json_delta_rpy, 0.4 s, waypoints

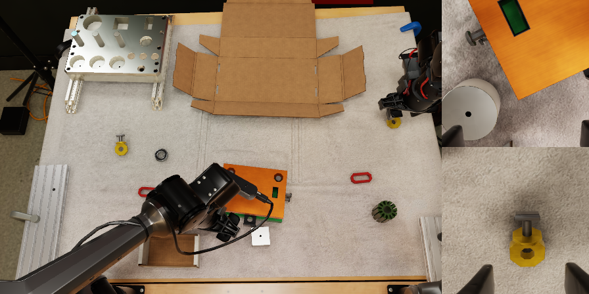R 403 -323 60, 8 1 -100, 12 -99 0, 46. L 170 103 83, 13 -9 -99, -52 -85 1, 74. Camera 11 33 853, 37 6 -93, 0 -100 -7

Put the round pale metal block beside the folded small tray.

{"right": {"rotation": {"roll": 0.4, "pitch": -0.4, "yaw": 0.2}, "grip": 0.45}, "left": {"position": {"x": 12.3, "y": 24.9, "z": -3.9}, "rotation": {"roll": -1.7, "pitch": -3.1, "yaw": -8.6}}}
